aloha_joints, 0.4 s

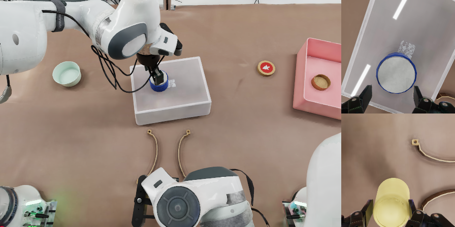R joints 31 10 56 -136 -18 143 17, 13 -14 139, 1 4 -100, 100 -7 1, 57. L joints -48 24 1 -102 -2 127 13, 448 58 175, 1 -1 -100, -86 -51 0, 66. Camera 19 -15 867, 37 1 -93, 0 -100 0
[-0.840, 0.422, 0.021, -1.778, -0.037, 2.209, 0.233, 0.78, 0.547, 0.177, 0.976, -2.371, -0.314, 2.498, 0.294, 0.68]

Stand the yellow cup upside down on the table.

[-0.844, 0.435, 0.020, -1.761, -0.032, 2.189, 0.235, 0.78, 0.754, 0.393, 0.786, -2.270, -0.570, 2.507, 0.432, 0.21]
